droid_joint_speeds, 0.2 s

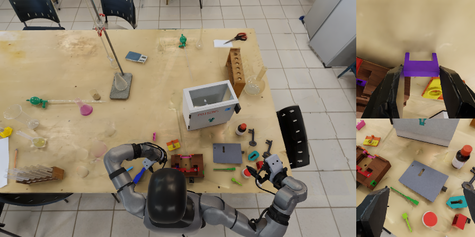R joints 41 -68 -83 -6 40 49 86, 168 -342 251, 68 42 -61, 51 -86 -2, 80. L joints -108 53 -115 -17 70 -40 -11, 245 64 31, 14 -23 -96, 84 54 -1, 36. Camera -12 -25 1024, 44 1 -90, 0 -100 -1

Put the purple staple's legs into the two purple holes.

[0.00, 0.00, 0.00, 0.00, 0.00, 0.00, 0.00, 0.00, -0.11, 0.05, 0.04, -0.04, -0.09, -0.09, 0.01, 0.70]
